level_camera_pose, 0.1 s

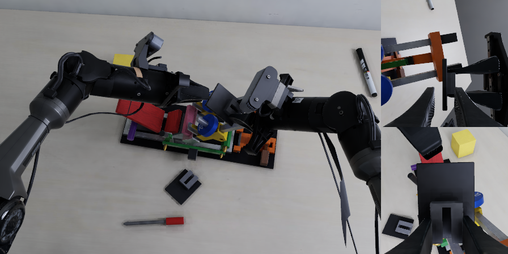R 94 711 347, -64 68 36, 48 -1 88, 27. L 13 681 370, 89 44 8, 45 -85 -27, 21. Camera 951, 0 91 41, 100 0 0
R524678337436568536548499588027 L503670343589544508545415473021

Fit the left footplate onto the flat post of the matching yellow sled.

R524678338436568536548499587000 L504671342589545509546415474020
